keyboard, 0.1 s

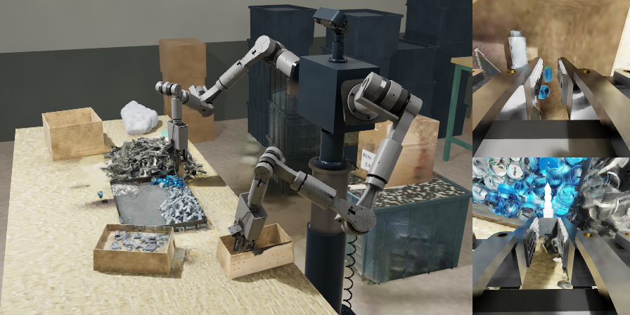R -224 796 2021, -1 100 0, -56 0 83, 21. L 11 818 1441, -18 91 36, -41 -40 82, 16. Camera 845, 0 34 94, 100 0 0

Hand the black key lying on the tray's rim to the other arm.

R> r4 x4 L> d2 r7 s1
